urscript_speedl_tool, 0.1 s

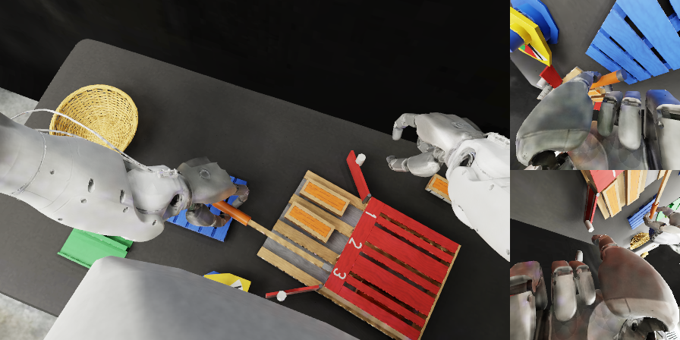R 256 700 311, -33 94 12, -33 1 -94, 36, tips -46 -74 196, -43 -119 194, -21 -78 98, -2 -81 93, 17 -87 81. L -46 793 220, 22 96 -16, 51 2 86, 16, tips -41 87 192, -41 111 191, -19 78 100, 0 81 94, 19 84 83. Camera 842, 0 93 36, 100 0 0

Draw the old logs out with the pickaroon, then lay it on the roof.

speedl(in_tool([0.000, 0.000, 0.000, 0.00, 0.00, 0.00]), a=5) # right
rq_move(153) # right
set_thumb([0.000, 0.000, 0.000]) # right
set_index([0.000, 0.000, 0.000]) # right
set_middle([0.000, 0.000, 0.000]) # right
set_ring([0.000, 0.000, 0.000]) # right
set_little([0.000, 0.000, 0.000]) # right
speedl(in_tool([-0.035, 0.000, 0.010, 0.00, 0.00, 0.00]), a=5) # left
rq_move(255) # left
set_thumb([0.000, 0.000, 0.000]) # left
set_index([0.000, 0.000, 0.000]) # left
set_middle([0.000, 0.000, 0.000]) # left
set_ring([0.000, 0.000, 0.000]) # left
set_little([0.000, 0.000, 0.000]) # left
